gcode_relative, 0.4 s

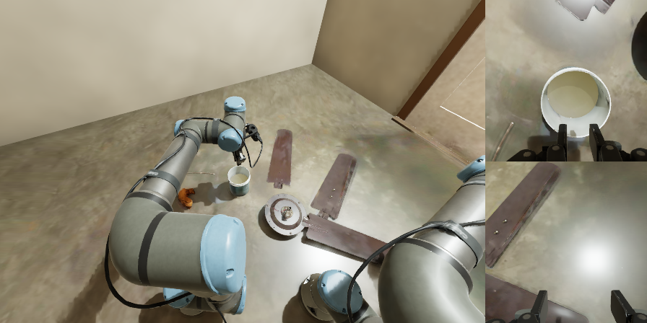R 237 -667 353, 43 -1 -90, -1 -100 0, 64. L 493 89 244, 0 -1 -100, -89 -45 1, 25. Camera -75 33 944, 63 4 -78, 3 -100 -2

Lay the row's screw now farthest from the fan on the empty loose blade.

T2 G91 G1 X-42.4 Y144.1 Z-60.9 A-0.2 B-0.5 C0.5 S24.1
